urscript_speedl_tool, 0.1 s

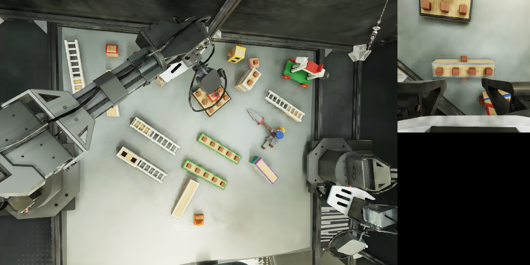R 470 514 -174, -1 100 -1, 94 1 -35, 34. L 88 632 173, 1 100 0, -70 1 -71, 54. Camera 711, 24 97 -4, 97 -24 0

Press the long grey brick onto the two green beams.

speedl(in_tool([0.000, 0.000, 0.000, 0.00, 0.00, 0.00]), a=5) # right
rq_move(91) # right
speedl(in_tool([0.000, 0.000, 0.000, 0.00, 0.00, 0.00]), a=5) # left
rq_move(2) # left
